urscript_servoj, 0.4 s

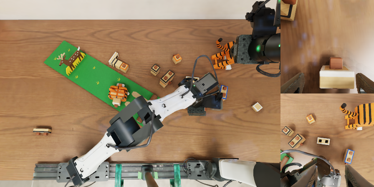R joints 1 90 112 -83 -1 -1, 337 -251 356, 50 0 -87, 1 -100 0, 33. L joints -58 141 109 -35 18 37, 260 -242 21, -6 -48 -87, -99 14 -1, 60. Camera 65 33 784, 33 -1 -95, -1 -100 0
servoj([0.0228, 1.5624, 1.9524, -1.4451, -0.0157, -0.0129]) # right
rq_move(164) # right
servoj([-1.0075, 2.4532, 1.8980, -0.6063, 0.3204, 0.6539]) # left
rq_move(89) # left

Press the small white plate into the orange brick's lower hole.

rq_move(162) # right
servoj([-1.0156, 2.4632, 1.8943, -0.6002, 0.3340, 0.6474]) # left
rq_move(90) # left
